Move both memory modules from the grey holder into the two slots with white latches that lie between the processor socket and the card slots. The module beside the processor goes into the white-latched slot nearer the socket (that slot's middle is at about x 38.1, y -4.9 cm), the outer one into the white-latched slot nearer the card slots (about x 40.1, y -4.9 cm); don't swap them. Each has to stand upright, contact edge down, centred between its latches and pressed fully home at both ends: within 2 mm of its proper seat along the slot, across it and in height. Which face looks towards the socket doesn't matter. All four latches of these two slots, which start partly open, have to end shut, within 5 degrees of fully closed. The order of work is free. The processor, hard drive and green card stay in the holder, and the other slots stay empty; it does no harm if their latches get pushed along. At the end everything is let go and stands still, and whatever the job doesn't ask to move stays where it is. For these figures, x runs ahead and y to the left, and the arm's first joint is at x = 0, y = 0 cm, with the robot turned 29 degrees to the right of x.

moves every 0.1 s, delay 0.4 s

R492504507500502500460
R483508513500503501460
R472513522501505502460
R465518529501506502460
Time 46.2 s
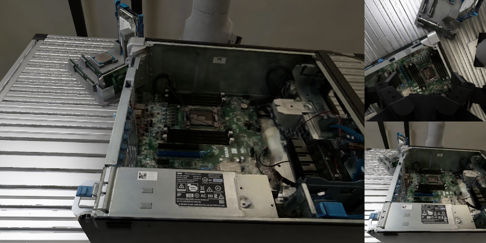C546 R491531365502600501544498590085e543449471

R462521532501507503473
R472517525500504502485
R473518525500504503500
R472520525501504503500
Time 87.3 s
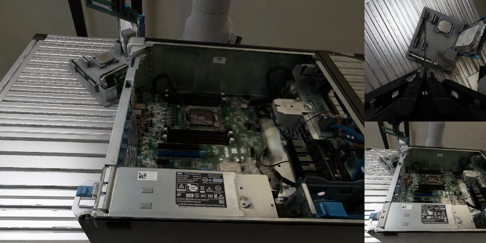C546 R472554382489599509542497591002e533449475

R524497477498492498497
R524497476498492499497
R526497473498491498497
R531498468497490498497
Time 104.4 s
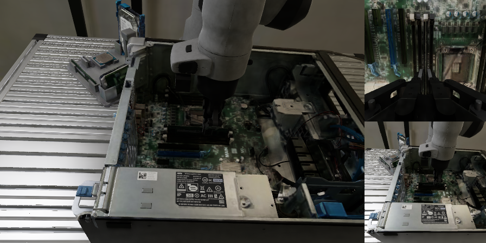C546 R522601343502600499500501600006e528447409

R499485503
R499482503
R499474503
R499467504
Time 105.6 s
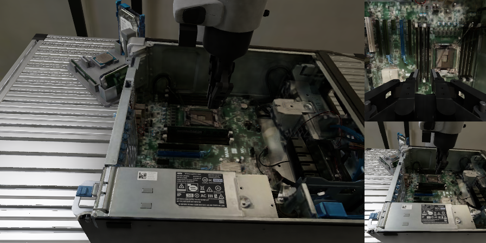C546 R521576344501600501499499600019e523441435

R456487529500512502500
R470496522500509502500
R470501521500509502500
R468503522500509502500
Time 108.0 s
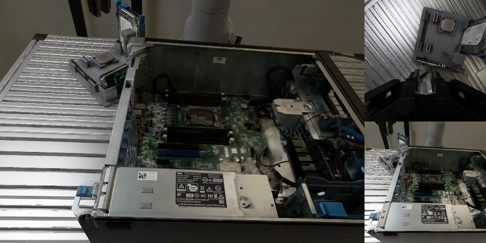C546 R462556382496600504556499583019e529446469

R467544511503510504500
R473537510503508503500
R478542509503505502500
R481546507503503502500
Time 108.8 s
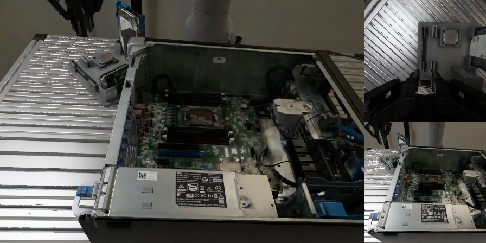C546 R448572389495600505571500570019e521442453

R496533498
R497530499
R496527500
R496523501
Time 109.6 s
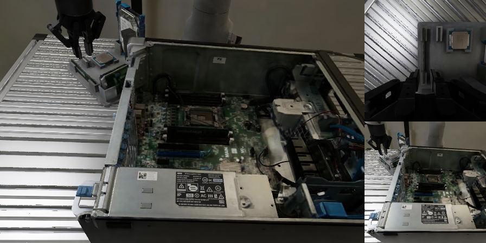C546 R444588390494600507573499568019e512442434

R497517501
R497514501
R497511500
R497510500
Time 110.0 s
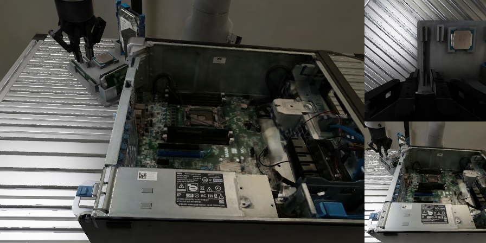C546 R444591391494600507573499568019e510443430

R497509500
R497509500
R498508501
R499507501
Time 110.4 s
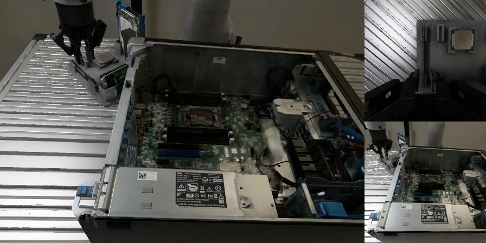C546 R444593391494600508573499568019e509444427

R500504500
hold
R500499498
R499497498
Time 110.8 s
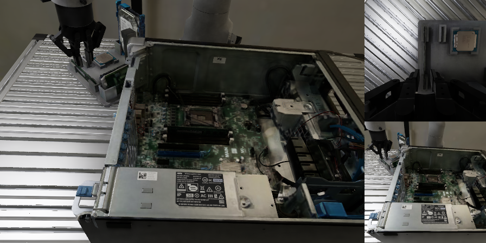C546 R444594391494600507572500569019e508444426

R499497499
R499497499
R499497499
R499497499
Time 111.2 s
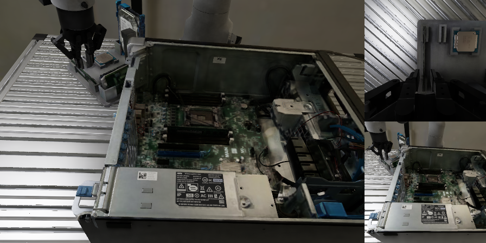C546 R444596391493600507572500570019e508445424

R500498500
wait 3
R501507500
R500513500
R500518501
R498522503
R497521505
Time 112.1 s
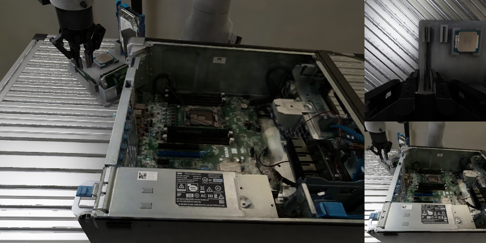C546 R443596391493599507572500570019e508445424

R497521506
R496519506
R495517505
R495516504
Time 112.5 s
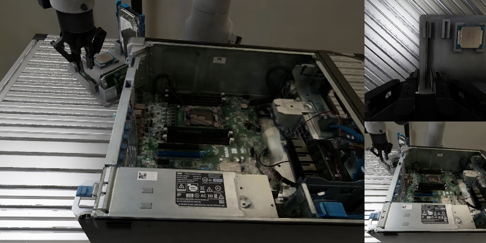C546 R444598389494600505572500569019e507445421

R494515504
R494514503
R494513503
R494511503
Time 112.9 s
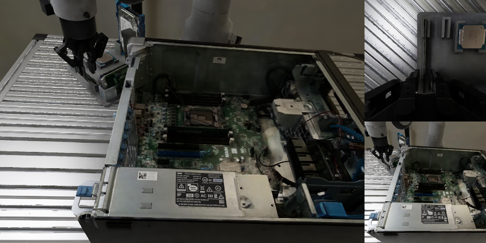C546 R445601390494600506572500569019e505447417

R494509503
R494508503
R494508503
R495507503
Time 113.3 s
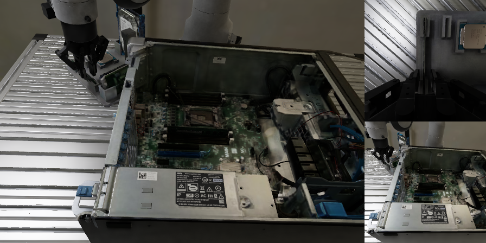C546 R445603390494600506572500569019e504448415

R496506502
R498503501
hold
hold
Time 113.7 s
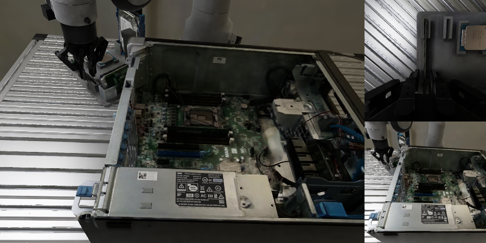C546 R444604390494600506572500569019e503449414

R501498499
R501498499
R501498499
R501498499
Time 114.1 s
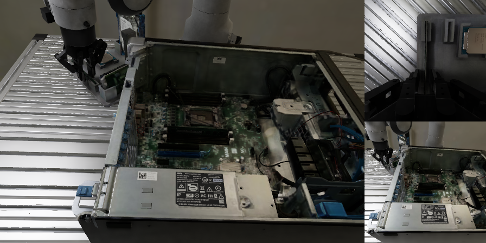C546 R443606391493599508572499570019e502450412

R501498499
R501498499
R501498499
R501498500
R501498500499501500481
R501498500499501500481
R502498500499501500481
R502498500500500500494
R502498500
R502498500
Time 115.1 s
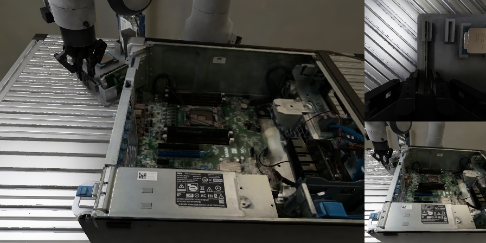C546 R443606391493600507572500569019e502450412

R502498500
R502499500
hold
hold
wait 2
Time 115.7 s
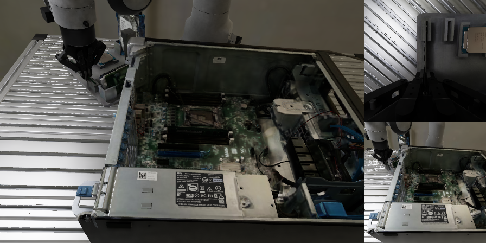C546 R443606391493600507572500569002e502450412

hold
hold
hold
R501498501
R501496501
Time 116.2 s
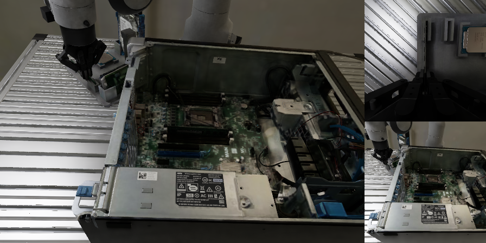C546 R443605391493600507572500569002e502450412

R501494501
R500492500
R500490500
R500489501
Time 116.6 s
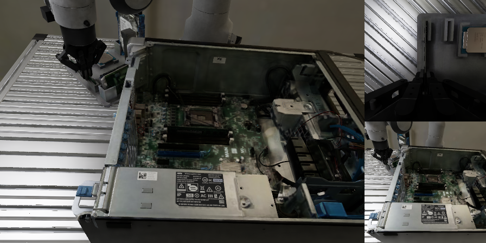C546 R443605391493599507572500569002e502449412

R500488501
R500488501
R500486501
R500485501
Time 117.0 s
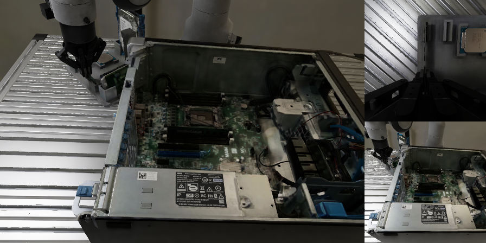C546 R443603390493599507572500570002e504448414

R500488501
R500492500
R500496501
hold
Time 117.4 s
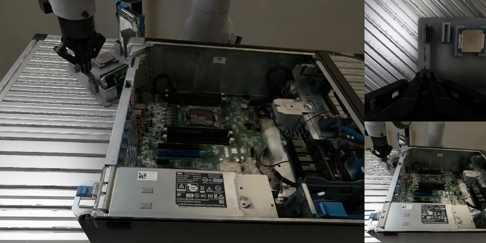C546 R443600391493599507572500570002e506447418

hold
hold
R498500501
R498500500
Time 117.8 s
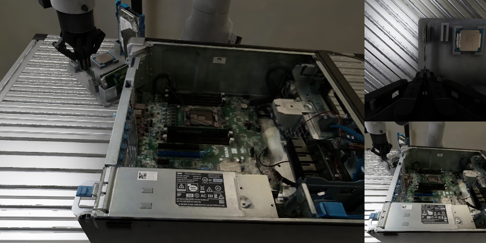C546 R443597390493600507572501570002e507445421

R498500500
R498500499
R498499499
R498499499
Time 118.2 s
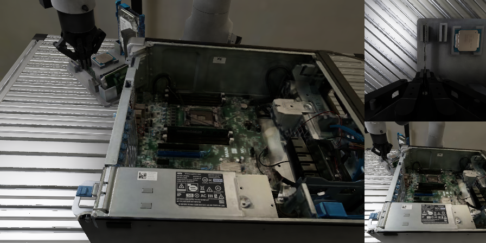C546 R444597391493600507572500569002e507445421

R498500499
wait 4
R500489500
R500476500
R500453499499499500498
R502432497497498499498
R510419493495492498498
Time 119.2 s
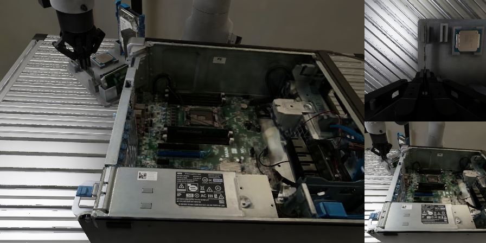C546 R443597391493599507572500569002e507445423

R517413489494487498498
R530419483494483498498
R541427477495480498498
R545448474496480498498
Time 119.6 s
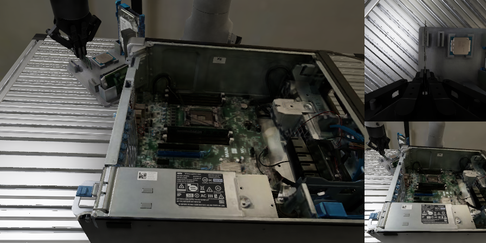C546 R442586391493599511571497571002e512443434

R546465473497481498498
R546479473497483498498
R537491480498487497498
R539496479498488496498
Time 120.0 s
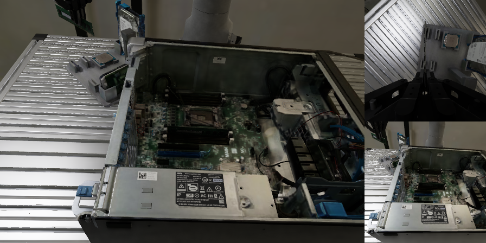C546 R449562386495600507560498580002e522443459

R542499478498488496498
R547499474497486496498
R541499478497488496498
R543499479497488496498
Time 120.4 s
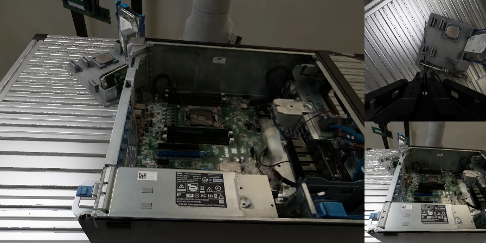C546 R458554380493600505549499587002e525446467

R544499478497488495498
R548500476497486495498
R541500481498488496498
R542501480498488496498
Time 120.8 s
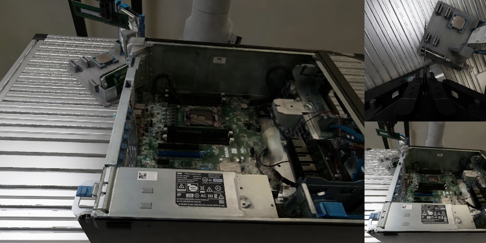C546 R468554373494600505540498592002e524446468

R543501479498488496498
R547502476498487495498
R539502480498489496498
R539504478498488496498
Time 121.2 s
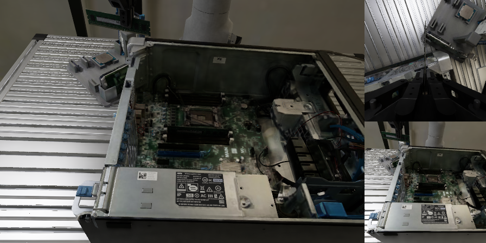C546 R479553365495600503528498596002e522446467

R540505476498488496498
R543507472498487495498
R536507475499489496498
R535513473499490497498
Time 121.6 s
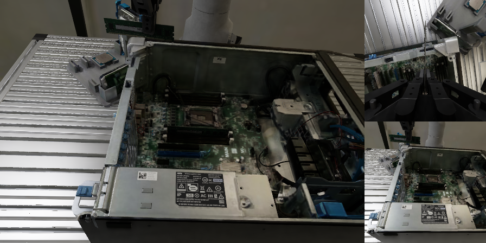C546 R490552360496600502518499598002e521446466

R535517470500492497498
R539521467500492497498
R532519472500493498498
R530526473500495498498
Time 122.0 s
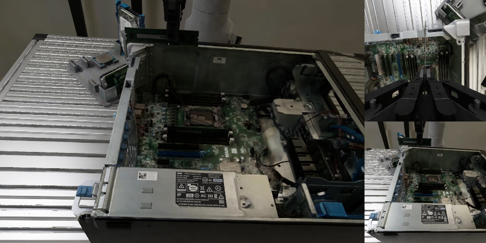C546 R501552355498600500508500600002e519445464

R528532474
R530538474
R525534478
R522539481
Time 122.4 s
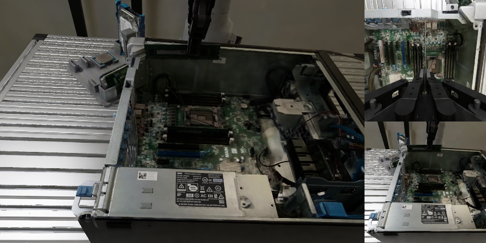C546 R510555349499600500501500600002e519443458

R518544482
R517549483
R514543486
R511545490
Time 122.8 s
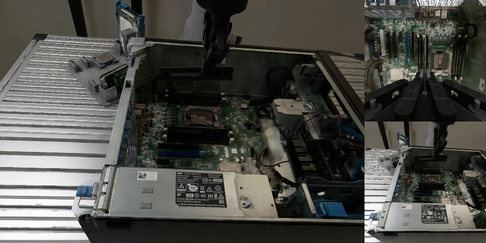C546 R517564344499600500498500600002e520442446

R508543492
R506541492
R505538494
R505534495
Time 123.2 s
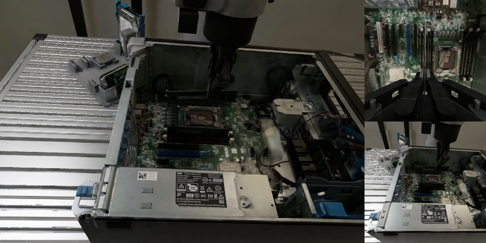C546 R521575341499600500498500600002e522441434

R504527495
R504523495
R504520495
R503518495
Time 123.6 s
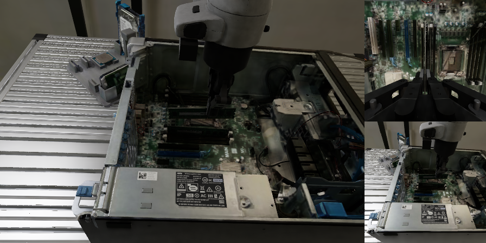C546 R522583340499600501500499600002e524442425

R503518495
R503517495
R503517495
R503516495
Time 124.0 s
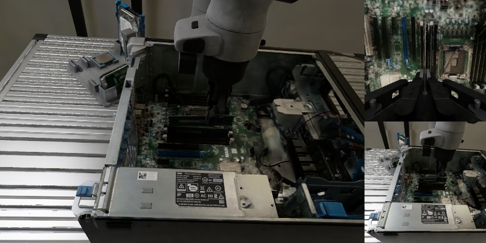C546 R522589340499600501500499600002e526443419

R502515495
R502512495
R502510495
R502509495
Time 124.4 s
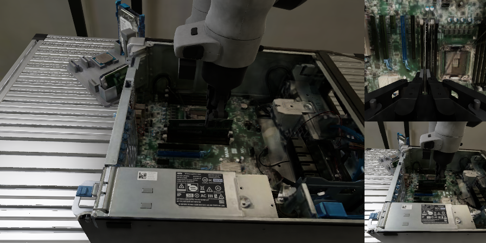C546 R522592340500600501500499600002e527444416

R502508495
R502509495
R501508496
R500507497
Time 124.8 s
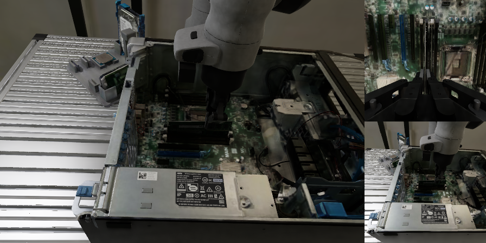C546 R522593340500600501500499600002e527444415

R500504498
hold
hold
R499497500
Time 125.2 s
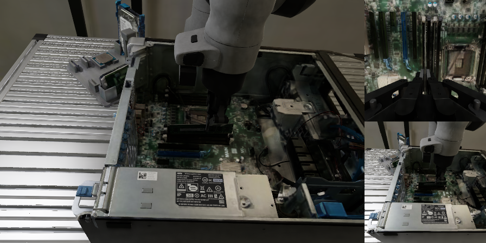C546 R523595339500600500499500600002e528445413

R499497501
R499497501
R499498502
R499498502
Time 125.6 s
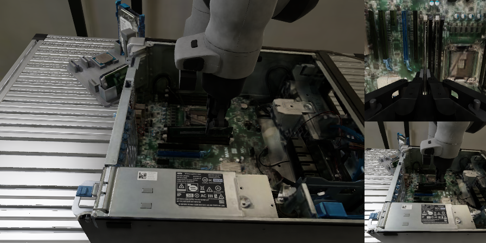C546 R523596338500600500499500600002e528446411

R499498502
R500498502
R500498502
R501498501
R501498501
R501500501
R501503502
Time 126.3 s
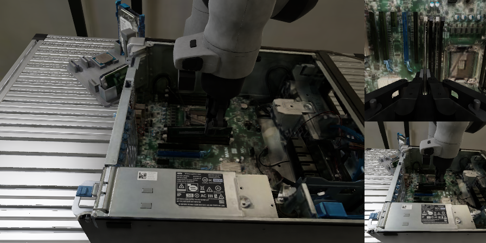C546 R523596338500600500499500600002e528446411

R501505502
R501506501
R500507501
R499508500
R499508500
R499508500
R499508500
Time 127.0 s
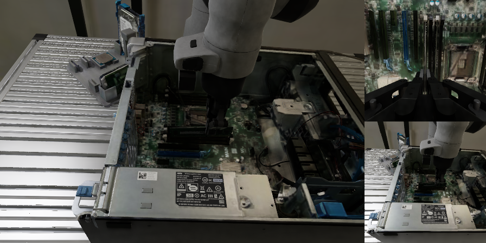C546 R523596338501600500499500600002e528446411

R499508500
R499508500
R498508500
R499507500
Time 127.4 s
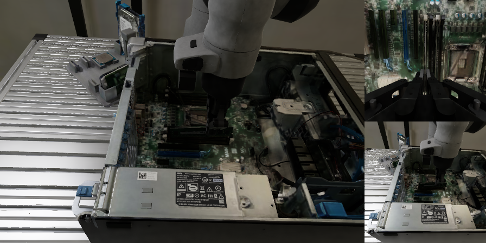C546 R523596338501600500499500600002e528446411

R499505500
R500502499
R500499498
R500498497
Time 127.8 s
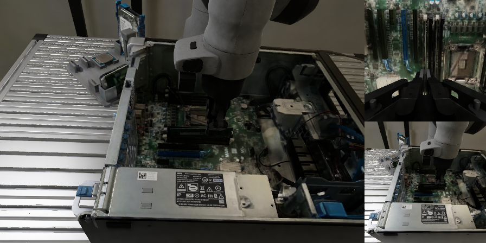C546 R523597339501600500499500600002e528446410

R500498497
R500498498
R500498499
hold
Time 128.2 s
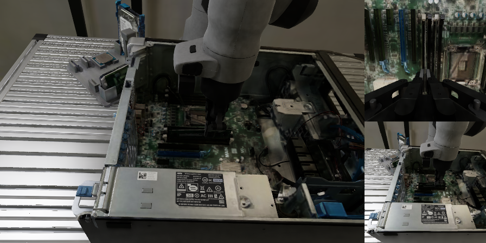C546 R523598339500600500499500600002e529447409

hold
hold
hold
hold
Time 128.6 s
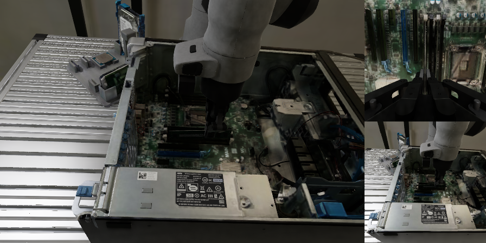C546 R523598338500600499499501600002e529447409

hold
R500500501
R500502501
hold
hold
R501502501
R501502501
R501502501
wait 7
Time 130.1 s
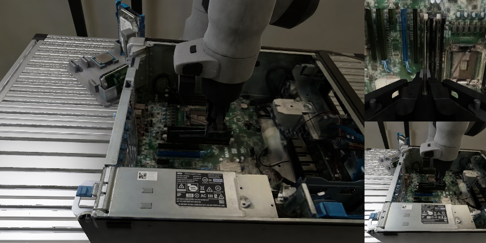C546 R523598338501600500499500600002e529447409

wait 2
R499499499
R499500499
R499501499
R498501499
R497501498
R496501498
R495501498
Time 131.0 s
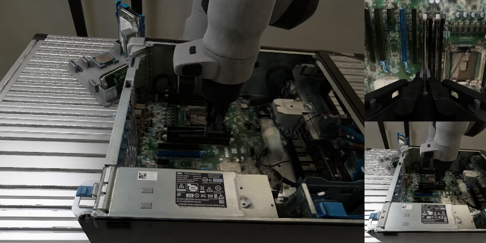C546 R523599339500600500499500600002e529447409

R493501498
R492501498
R491501498
R490501498
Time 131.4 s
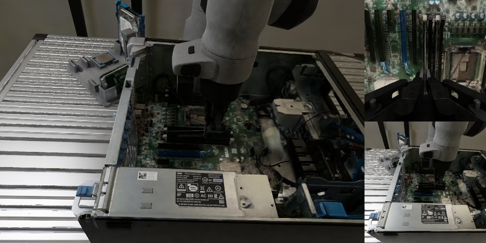C546 R523599339501600500499500600002e529447409

R490502498
R490502498
R490503498
R490505498
R490506498
R490507498
R490509498
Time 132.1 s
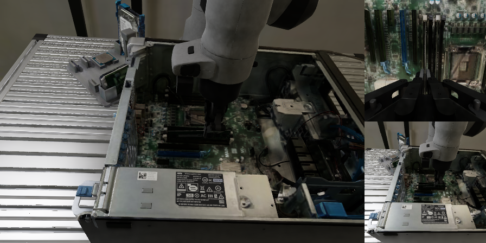C546 R523599339501600500499500600002e529447409

R490510498
R490511498
R490512498
R491513498
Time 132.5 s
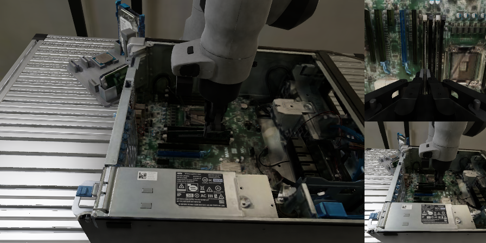C546 R523599339502600500499500600002e529447408

R492514498
R493514498
R494514498
R495516498
